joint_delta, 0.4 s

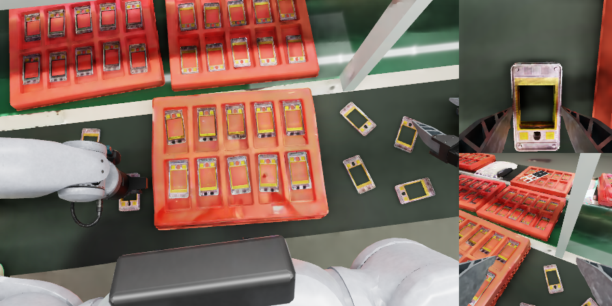R joints 15 57 -10 -128 53 32 51, 249 -396 323, 74 32 -59, 39 -92 -1, 82. L joints 164 45 -109 -121 -143 6 35, 231 224 26, 0 1 -100, -6 -100 -1, 48. Camera 88 -18 831, 26 -3 -97, -12 -99 0

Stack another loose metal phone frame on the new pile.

R501493493510507511494484 L499502502500499499497518
